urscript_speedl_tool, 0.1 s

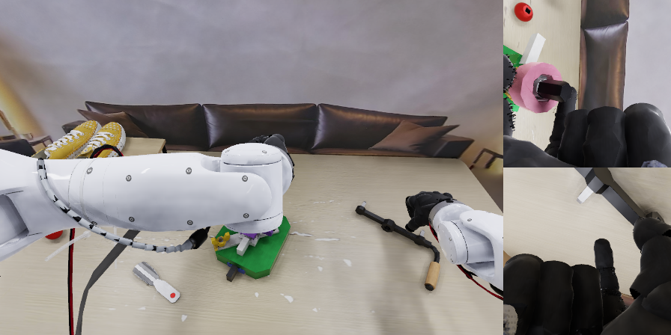R 429 617 430, -17 98 13, -60 0 -80, 28, tips -43 -128 196, -23 -159 195, -42 -128 96, -29 -131 86, -8 -124 83. L -15 404 412, -53 79 30, 49 0 87, 52, tips -31 118 204, -19 180 192, -28 134 93, -16 135 89, 2 128 78. Camera 686, -1 69 73, 100 1 0

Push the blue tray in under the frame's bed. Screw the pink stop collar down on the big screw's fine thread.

speedl(in_tool([0.000, 0.000, 0.000, 0.00, 0.00, 0.00]), a=5) # right
rq_move(171) # right
set_thumb([0.000, 0.000, 0.000]) # right
set_index([0.000, 0.000, 0.000]) # right
set_middle([0.000, 0.000, 0.000]) # right
set_ring([0.000, 0.000, 0.000]) # right
set_little([0.000, 0.000, 0.000]) # right
speedl(in_tool([0.015, 0.006, -0.047, -0.40, 0.00, 0.53]), a=5) # left
rq_move(109) # left
set_thumb([0.000, 0.000, 0.000]) # left
set_index([0.000, 0.000, 0.000]) # left
set_middle([0.000, 0.000, 0.000]) # left
set_ring([0.000, 0.000, 0.000]) # left
set_little([0.000, 0.000, 0.000]) # left
